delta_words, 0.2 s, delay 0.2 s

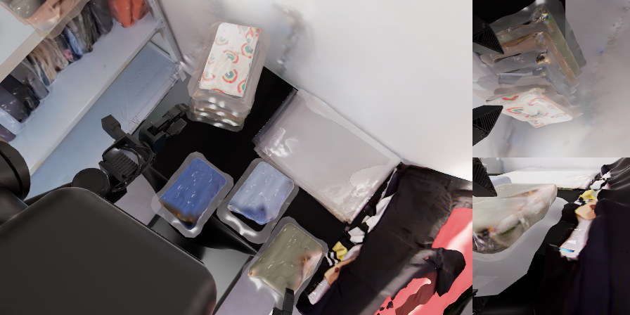R 168 1020 -278, 28 53 80, -18 85 -50, 94. L -159 824 281, 56 46 69, 29 -89 35, 66. Camera 1044, 0 98 18, 100 0 0

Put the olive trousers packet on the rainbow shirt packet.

R right 13 down 14 away 32 tipaway 2 close 7 L left 46 down 47 near 115 cw 7 open 10
